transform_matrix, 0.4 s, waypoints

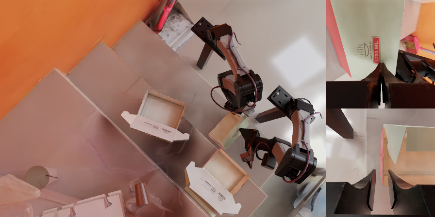R 123 86 -93, 8 75 -66, 99 0 12, 23. L 193 160 -21, 34 -75 -57, 0 -60 80, 0. Camera 522 -57 1543, -9 -8 -99, -69 73 0
right matrix: -0.095 0.992 0.081 0.123 0.664 0.002 0.748 0.086 0.742 0.125 -0.659 -0.093; gripper: 0.023
left matrix: 0.940 -0.003 0.341 0.193 0.270 -0.604 -0.750 0.160 0.208 0.797 -0.567 -0.021; gripper: 0.000

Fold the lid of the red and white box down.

right matrix: -0.097 0.992 0.082 0.126 0.660 0.003 0.751 0.082 0.745 0.127 -0.655 -0.066; gripper: 0.024
